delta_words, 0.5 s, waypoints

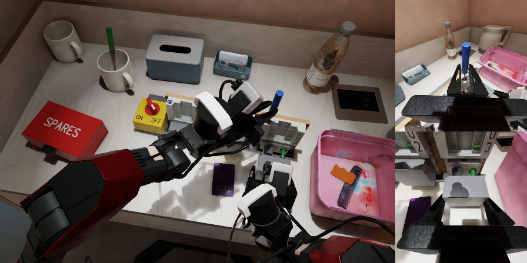R 177 657 264, 22 45 87, 97 0 -24, 75. L 154 499 348, 85 14 51, 51 4 -86, 14. Camera 692, 0 86 51, 100 0 0

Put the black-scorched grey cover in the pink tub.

R left 1 up 3 near 1 tipaway 2 cw 1 close 41 L up 37 tipright 1 close 14
